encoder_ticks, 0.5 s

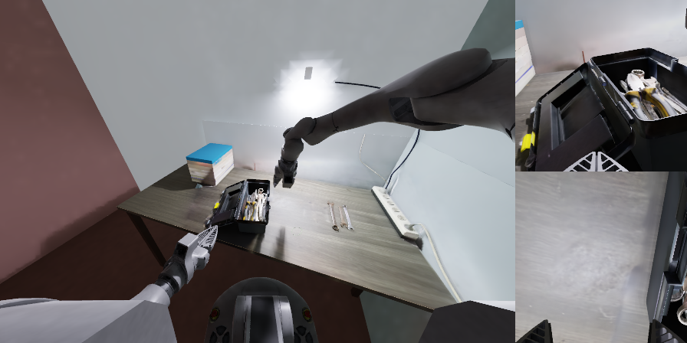R joints 43 -22 -135 -84 -16 17 43, 528 -115 180, 44 -3 -90, 7 100 0, 71. L joints 124 11 -7 -133 -1 4 -13, 280 201 130, 93 -25 -28, -30 -95 -14, 0. Base. Camera -119 25 652, 86 0 -51, 0 -100 1
2540,1794,515,1090,1867,2237,2541,71,3454,2176,1967,530,2034,2095,1899,0,0,0,2048

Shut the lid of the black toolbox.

2556,1753,498,1086,1849,2261,2520,73,3454,2176,1967,530,2034,2095,1899,0,0,0,2047
